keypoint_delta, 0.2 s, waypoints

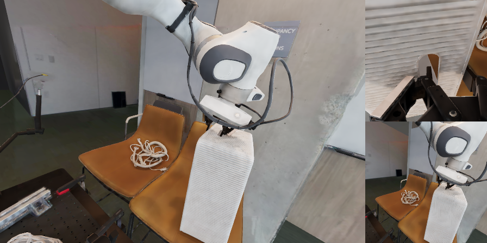R 153 200 492, -2 91 42, -87 -22 44, 51. Camera 541, 5 33 94, 99 -14 0

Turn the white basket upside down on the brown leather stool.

R500500500462490518534509481
